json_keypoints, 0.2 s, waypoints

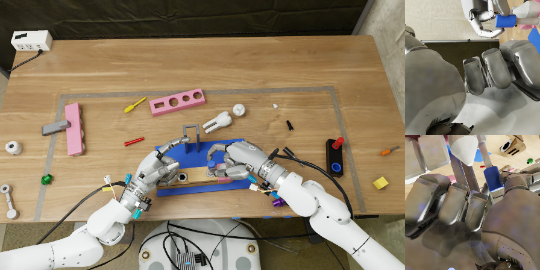R 423 -43 140, -4 71 -70, -100 -8 -2, 18, tips -60 -151 225, -58 -179 227, -31 -146 129, -10 -149 126, 9 -156 117. L 420 29 227, -4 -92 39, 81 -26 -53, 95, tips -64 112 217, -67 226 217, -20 149 122, 1 151 118, 20 157 110. Camera 107 0 1036, 42 -2 -91, -6 -100 0
{"right": {"points": [428.8, -128.9, 224.1, 442.5, -41.6, 140.7, 404.5, -44.7, 140.0], "thumb": [-60.2, -151.1, 225.1], "index": [-58.3, -179.3, 226.9], "middle": [-30.6, -146.3, 129.1], "ring": [-10.0, -148.9, 125.6], "little": [9.3, -155.6, 117.4]}, "left": {"points": [425.0, 139.7, 180.7, 466.2, 14.1, 196.4, 373.4, 44.0, 257.4], "thumb": [-64.1, 111.6, 217.3], "index": [-67.4, 226.0, 216.8], "middle": [-19.9, 149.5, 121.6], "ring": [0.9, 151.3, 118.0], "little": [20.1, 157.3, 109.8]}}

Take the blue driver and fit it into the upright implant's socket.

{"right": {"points": [428.6, -128.7, 221.4, 433.6, -42.4, 137.6, 413.7, -43.9, 137.2], "index": [-58.3, -179.2, 226.8]}, "left": {"points": [424.4, 140.0, 181.1, 466.3, 14.6, 196.4, 373.5, 43.8, 257.8]}}
